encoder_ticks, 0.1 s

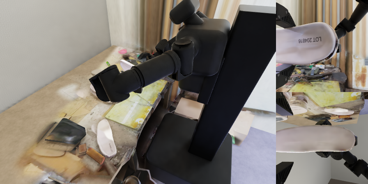R joints -33 -69 71 -108 46 -23 -29, 365 -56 233, 34 94 0, 1 0 100, 108. L joints 94 119 57 -106 -39 -26 39, 326 22 233, 9 -100 0, 0 0 -100, 85. Camera -112 839 806, 36 -69 -63, -89 -46 0
1667,1262,2860,824,2574,1784,1718,108,3114,3401,2694,838,1603,1754,2491,85

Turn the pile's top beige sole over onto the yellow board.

1665,1265,2860,825,2575,1784,1719,108,3113,3402,2696,840,1604,1753,2491,44
